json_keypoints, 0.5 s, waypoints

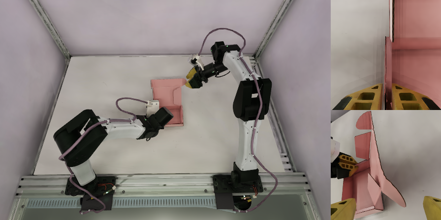R 441 -116 152, -6 83 -55, 90 -19 -38, 69. L 307 51 38, 69 2 -73, 1 -100 -1, 7. Camera -112 -3 852, 49 -1 -87, -1 -100 0
{"right": {"points": [448.2, -216.3, 217.8, 400.5, -108.1, 168.8, 480.8, -124.6, 134.7]}, "left": {"points": [224.2, 48.8, 124.8, 306.8, 37.3, 37.5, 306.6, 63.9, 37.8]}}

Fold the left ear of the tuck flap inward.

{"right": {"points": [444.1, -205.8, 210.4, 394.3, -96.4, 166.3, 474.6, -110.9, 130.1]}, "left": {"points": [224.2, 48.8, 124.8, 306.8, 38.7, 37.5, 306.6, 62.6, 37.8]}}
